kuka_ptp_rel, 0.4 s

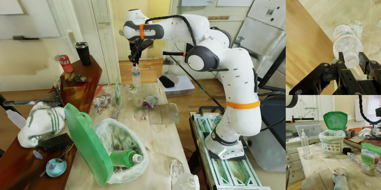R joints -26 32 -22 -71 11 101 -16, 536 -464 226, -1 1 -100, 51 86 0, 32. Camera 455 408 727, 2 -73 -68, -100 -3 0

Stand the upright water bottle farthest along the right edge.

PTP_REL {A1 0.29, A2 0.10, A3 -0.05, A4 -2.04, A5 0.16, A6 2.11, A7 -0.20}
GRIP(32.7)
